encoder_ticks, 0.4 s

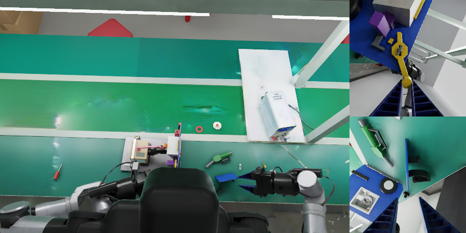R joints 12 -54 -13 -91 -107 83 -45, 224 -314 115, 19 70 -68, -87 -20 -45, 35. L joints -7 68 -56 -135 49 -7 -4, 223 -3 226, 41 -89 -21, 44 -1 90, 15. Camera 30 -11 1227, 41 0 -91, 3 -100 1
2188,1439,1903,1014,831,2992,1538,35,1968,2825,1405,517,2609,1973,2000,15

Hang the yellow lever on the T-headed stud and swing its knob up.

2188,1439,1903,1014,831,2992,1538,34,1899,2863,1454,472,2743,2098,1877,10
